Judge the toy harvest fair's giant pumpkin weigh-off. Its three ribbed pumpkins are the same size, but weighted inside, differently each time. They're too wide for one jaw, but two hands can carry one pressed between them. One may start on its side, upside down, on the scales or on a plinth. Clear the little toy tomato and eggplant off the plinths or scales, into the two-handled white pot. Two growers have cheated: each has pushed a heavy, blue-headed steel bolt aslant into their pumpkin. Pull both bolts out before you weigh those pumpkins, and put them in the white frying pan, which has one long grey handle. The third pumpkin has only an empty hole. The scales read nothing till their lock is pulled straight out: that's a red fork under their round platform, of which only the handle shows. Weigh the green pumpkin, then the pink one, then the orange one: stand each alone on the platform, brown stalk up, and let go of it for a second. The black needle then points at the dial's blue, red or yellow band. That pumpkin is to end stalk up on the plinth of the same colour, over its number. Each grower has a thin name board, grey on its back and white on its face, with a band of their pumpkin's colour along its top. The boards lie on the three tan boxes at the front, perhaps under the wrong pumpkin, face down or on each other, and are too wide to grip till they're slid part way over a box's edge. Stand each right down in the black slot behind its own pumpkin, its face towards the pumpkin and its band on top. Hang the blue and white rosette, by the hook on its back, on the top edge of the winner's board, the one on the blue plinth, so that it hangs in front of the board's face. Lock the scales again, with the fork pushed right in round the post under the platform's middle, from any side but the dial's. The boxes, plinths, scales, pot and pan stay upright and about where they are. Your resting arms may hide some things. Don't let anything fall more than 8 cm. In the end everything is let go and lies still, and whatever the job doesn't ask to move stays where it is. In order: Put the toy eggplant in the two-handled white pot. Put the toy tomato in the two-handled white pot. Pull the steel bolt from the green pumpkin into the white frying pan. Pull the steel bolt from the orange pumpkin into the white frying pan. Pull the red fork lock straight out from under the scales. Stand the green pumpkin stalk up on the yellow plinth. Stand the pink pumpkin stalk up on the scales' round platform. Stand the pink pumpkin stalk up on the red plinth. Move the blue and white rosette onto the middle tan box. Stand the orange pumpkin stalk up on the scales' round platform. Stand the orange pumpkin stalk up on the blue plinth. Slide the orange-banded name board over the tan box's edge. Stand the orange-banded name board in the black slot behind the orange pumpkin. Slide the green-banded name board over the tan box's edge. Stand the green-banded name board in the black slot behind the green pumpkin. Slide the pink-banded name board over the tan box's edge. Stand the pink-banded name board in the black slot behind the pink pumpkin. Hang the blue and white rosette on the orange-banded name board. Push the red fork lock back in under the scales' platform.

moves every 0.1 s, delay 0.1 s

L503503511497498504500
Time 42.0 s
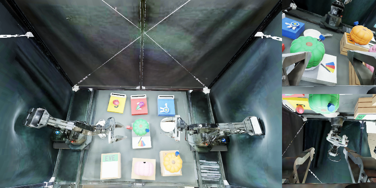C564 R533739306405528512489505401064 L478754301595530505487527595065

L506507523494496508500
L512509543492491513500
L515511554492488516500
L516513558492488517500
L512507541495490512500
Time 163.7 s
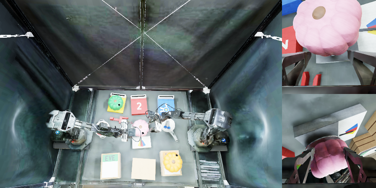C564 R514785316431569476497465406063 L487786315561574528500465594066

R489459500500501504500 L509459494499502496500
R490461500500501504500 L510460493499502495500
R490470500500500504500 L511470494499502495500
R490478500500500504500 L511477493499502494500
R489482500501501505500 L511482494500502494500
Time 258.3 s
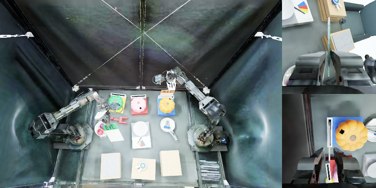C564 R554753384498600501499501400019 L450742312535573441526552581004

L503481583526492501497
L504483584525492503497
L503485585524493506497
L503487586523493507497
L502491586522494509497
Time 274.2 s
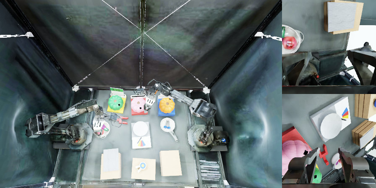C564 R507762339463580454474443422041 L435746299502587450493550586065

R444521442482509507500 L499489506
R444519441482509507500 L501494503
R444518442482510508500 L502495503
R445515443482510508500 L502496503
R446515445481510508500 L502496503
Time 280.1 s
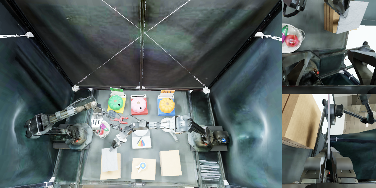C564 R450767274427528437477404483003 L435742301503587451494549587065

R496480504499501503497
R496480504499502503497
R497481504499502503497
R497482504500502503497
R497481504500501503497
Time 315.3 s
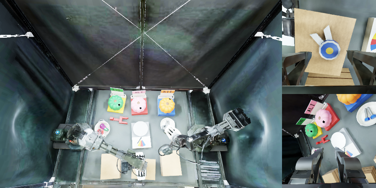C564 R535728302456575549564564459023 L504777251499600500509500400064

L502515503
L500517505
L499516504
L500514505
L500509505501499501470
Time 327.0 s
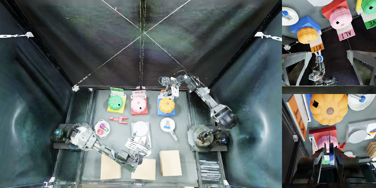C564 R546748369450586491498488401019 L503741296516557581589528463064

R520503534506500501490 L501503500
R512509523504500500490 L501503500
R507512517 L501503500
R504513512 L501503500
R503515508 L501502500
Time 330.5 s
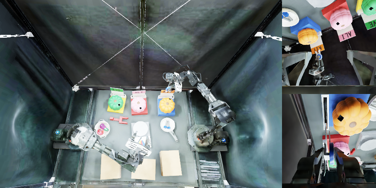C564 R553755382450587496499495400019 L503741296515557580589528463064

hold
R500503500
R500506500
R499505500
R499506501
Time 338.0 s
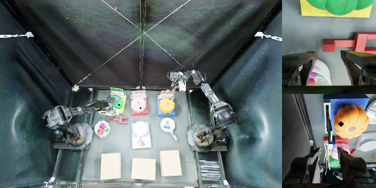C564 R559753383449586498499496400035 L442795339500600500401500512041

L499502499
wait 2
L499506499
L499510499
L499513499
L500512499500499501500
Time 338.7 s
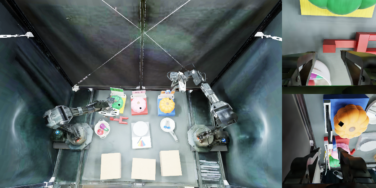C564 R559753383449586498499496400035 L442797339500600500401500511041

L500511499
L500509499
L500509499500500501500
L500510498
L499510498
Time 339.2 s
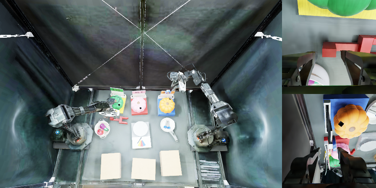C564 R559753383449586498499496400035 L442801339500600500400500509041

L500507498500500500469
L500504498500500500469
L500502498499500500482
L500502498499501501485
L499502499500501501485
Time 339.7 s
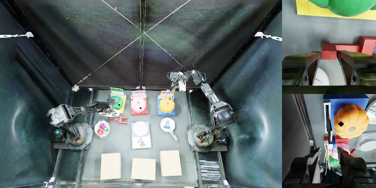C564 R559753383449586498499496400035 L442803339500600500400500509026

L500502498500501501485
L500502498
L499502498
L500502498
L499502498
L500502498
L499502498
L500502498
L500502498
L500502498
L500502498
L499502498
L499502499
L500492498
L501482497499502501490
L508471493500505501490
L517463491501507500490
L523468487501509500490
L522476487501508500490
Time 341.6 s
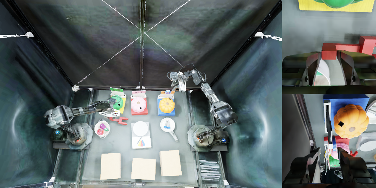C564 R559753383449586498498496400035 L444795336497600499401497514026

L520483489501507500490
L516486492501506500490
L514491493501505500490
L513495494501504500490
L513497495501504499490
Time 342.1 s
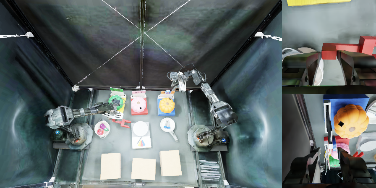C564 R559753383449586498498496400035 L449790332495600500403495522026

L512497495501504499490
L510497497501503499490
L509499497
L508502498501502499490
L507501499
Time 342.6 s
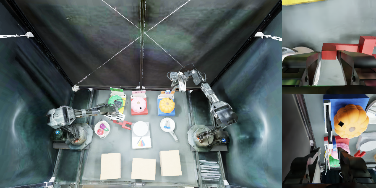C564 R559753383449586498498496400035 L452790330494600500403494526026

L506499500
L506498500
L505497500
L505497500
L505497500
L505497500
L505497500
L505497500
L505497500
L505497500
L503498500
L503498501
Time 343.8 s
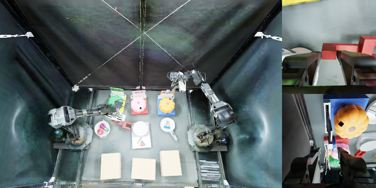C564 R559753383449586498498496400035 L453791330495600501404495527026

L504497501
L503498501
L503498500
L503498501
L503498500
L503498501
L503498501
L503498500
L503497501
L503498501
L503498501
L503498501
L503497500
L505499502
L506501503
L506504502500501500490
L506506501
L508505500
L510502499
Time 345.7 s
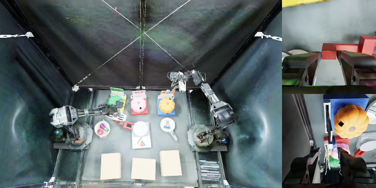C564 R559753383449586498498496400035 L454792330494600501404494527026

L511501498
L511501497500501499490
L508500497
L509500497500501498490
L509500496499500498490
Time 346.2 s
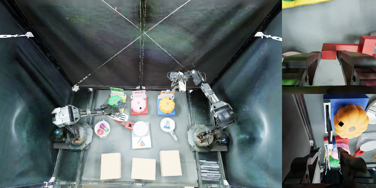C564 R559753383449586498498496400035 L458793330495600501404495527026

L509500496
L510499496499500497490
L510500496
L508499497
L506499498
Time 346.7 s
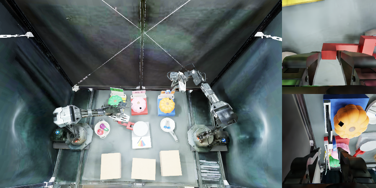C564 R559753383449586498498496400035 L461794329497600500404497527026

L504498499
L503498499
L502498499
L502499499
L503498499
L502498499
L502498499
L503498499
L502498499
L502498499
L502498499
L502498499
L502498499
L502498499
L502498499
L502498499
L502498499
L502498499
L502498499
L502498499
L502498499
L502498499
L502498500
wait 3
L501499500500500499514
L501499500500500499508
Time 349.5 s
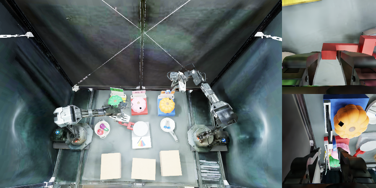C564 R559753383449586498498496400035 L462794329498600500404498528027

hold
hold
hold
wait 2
L503500498
L508500497
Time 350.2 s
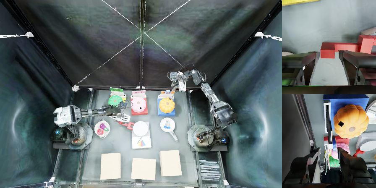C564 R559753383449586498498496400035 L462793329499600500404499527034

L514500496
L517501495
L519501495
L519502494
L519502494
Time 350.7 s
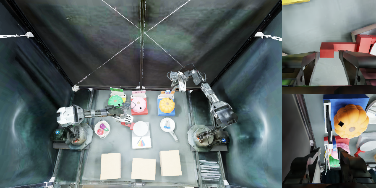C564 R559753383449586498498496400035 L469792327500600500404500527034

L518502494
L512502496
L510502496
L510502497
L510502497
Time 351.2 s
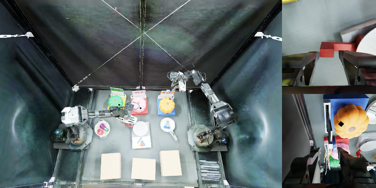C564 R559753383449586498498496400035 L475792325499600500404499528034

L508502497
L507502497
L508502497
L508502497
L506501498
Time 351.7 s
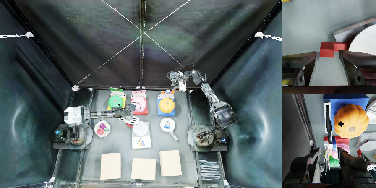C564 R559753383449586498498496400035 L479792324499600500404499528034

L503502498
L503501499
L503501499
L503501499
L503501499
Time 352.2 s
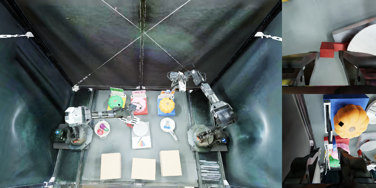C564 R559753383449586498498496400035 L479792324498600500404498528034

L503501499
L503501499
L503501499
L503501499
L502502499
L500499500
L498497501
L495486498500500500507
L492476497500500500507
L488462487
L486453478
L482448467
L478448460
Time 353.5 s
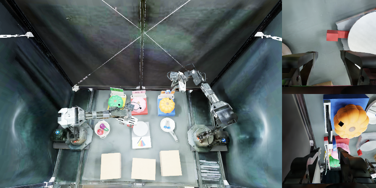C564 R559753383449586498498496400035 L475779319498600500404498527040

L478452461
L478457464
L482466472
L486473477
L492484487
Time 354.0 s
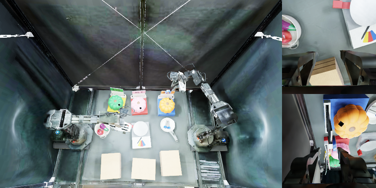C564 R559753383449586498498496400035 L466761303499600500404499528040

L497493494
hold
hold
hold
hold
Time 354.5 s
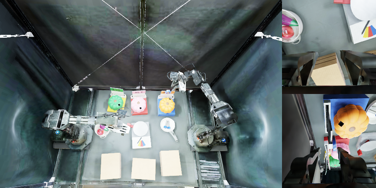C564 R559753383449586498498496400035 L465758301499600500404499528040

hold
hold
hold
hold
hold
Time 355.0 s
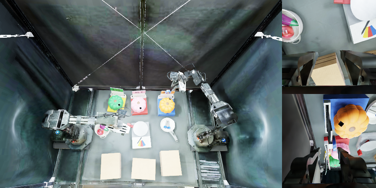C564 R559753383449586498498496400035 L465758301499600500404499528040

hold
hold
hold
hold
hold
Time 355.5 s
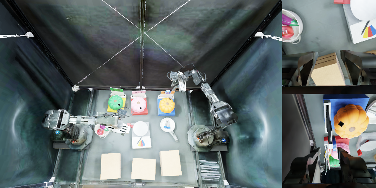C564 R559753383449586498498496400035 L465758301499600500404499528040

done
